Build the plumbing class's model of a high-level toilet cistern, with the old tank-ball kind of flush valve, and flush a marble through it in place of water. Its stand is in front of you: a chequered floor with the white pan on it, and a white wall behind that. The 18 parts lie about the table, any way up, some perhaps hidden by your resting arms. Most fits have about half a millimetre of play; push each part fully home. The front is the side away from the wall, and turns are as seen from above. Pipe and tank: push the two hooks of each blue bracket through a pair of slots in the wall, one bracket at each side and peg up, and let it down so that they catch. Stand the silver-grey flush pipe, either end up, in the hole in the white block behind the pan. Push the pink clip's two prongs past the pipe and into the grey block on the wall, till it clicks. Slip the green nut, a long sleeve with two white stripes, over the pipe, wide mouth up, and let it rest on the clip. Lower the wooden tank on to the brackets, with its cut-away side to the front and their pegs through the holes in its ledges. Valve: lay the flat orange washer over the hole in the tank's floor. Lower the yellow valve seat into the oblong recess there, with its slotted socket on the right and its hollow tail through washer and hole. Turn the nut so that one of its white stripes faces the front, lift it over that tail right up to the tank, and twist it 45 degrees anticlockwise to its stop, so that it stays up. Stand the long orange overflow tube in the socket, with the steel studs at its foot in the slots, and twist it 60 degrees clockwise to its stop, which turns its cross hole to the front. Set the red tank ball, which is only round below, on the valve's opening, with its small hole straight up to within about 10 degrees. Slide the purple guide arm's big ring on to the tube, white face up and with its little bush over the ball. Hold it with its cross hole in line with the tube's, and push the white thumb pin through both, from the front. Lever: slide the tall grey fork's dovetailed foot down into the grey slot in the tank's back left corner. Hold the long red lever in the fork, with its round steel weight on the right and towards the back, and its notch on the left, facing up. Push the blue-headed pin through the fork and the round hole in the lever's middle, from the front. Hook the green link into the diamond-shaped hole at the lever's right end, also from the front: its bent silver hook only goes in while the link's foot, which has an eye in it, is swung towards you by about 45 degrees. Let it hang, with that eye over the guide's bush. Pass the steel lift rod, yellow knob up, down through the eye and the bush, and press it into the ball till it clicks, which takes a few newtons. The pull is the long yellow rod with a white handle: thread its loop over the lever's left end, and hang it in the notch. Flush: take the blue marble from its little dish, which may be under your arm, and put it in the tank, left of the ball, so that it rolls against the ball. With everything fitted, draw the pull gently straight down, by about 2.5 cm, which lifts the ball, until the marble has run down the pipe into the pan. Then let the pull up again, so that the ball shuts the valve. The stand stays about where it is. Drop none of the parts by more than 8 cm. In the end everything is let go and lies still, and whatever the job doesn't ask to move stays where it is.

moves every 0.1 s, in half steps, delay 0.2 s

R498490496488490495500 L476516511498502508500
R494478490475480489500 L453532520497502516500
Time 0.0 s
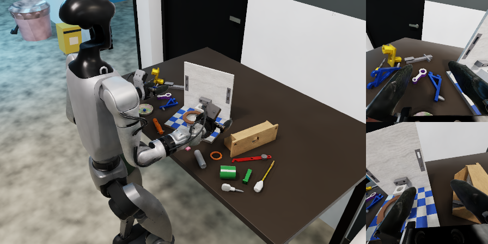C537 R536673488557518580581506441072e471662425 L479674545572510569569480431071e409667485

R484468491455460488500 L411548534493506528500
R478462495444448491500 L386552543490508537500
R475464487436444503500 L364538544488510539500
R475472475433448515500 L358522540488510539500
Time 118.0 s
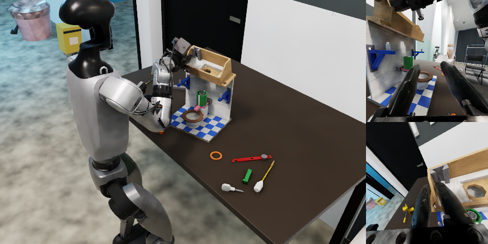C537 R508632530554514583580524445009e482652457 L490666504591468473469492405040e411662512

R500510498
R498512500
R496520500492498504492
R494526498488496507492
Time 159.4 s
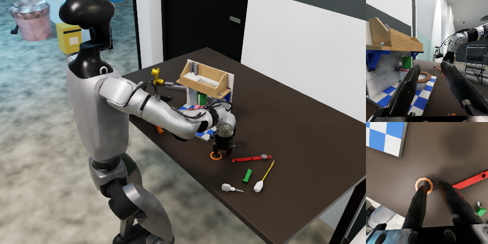C537 R535694461503597526598502482024e504631423 L490666504591468473469492405040e411662512

R494508500
R494508500
R492508498
R492506500
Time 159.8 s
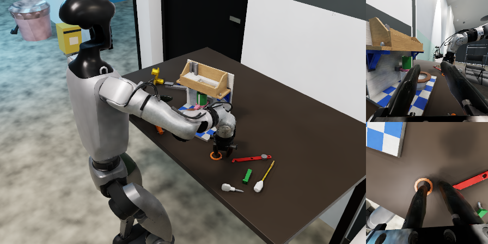C537 R536695461503597526598502482024e504631423 L490666504591468473469492405040e411662512

R494504500
hold
hold
R498502500498500500477
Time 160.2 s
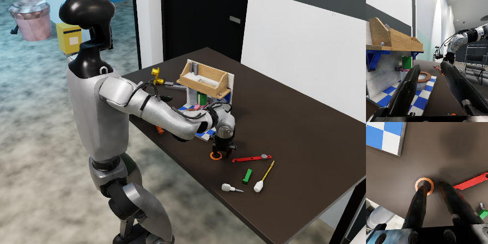C537 R535696461502597525598502482024e504632423 L490666504591468473469492405040e411662512

R498500500498500500477
R500500500500500500490
hold
hold
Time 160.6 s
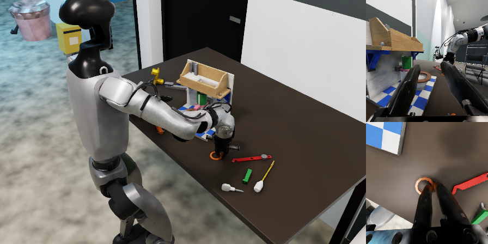C537 R535696461502597525598502482005e504632423 L490666504591468473469492405040e411662512

hold
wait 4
R500488500
R500476500
R500450502
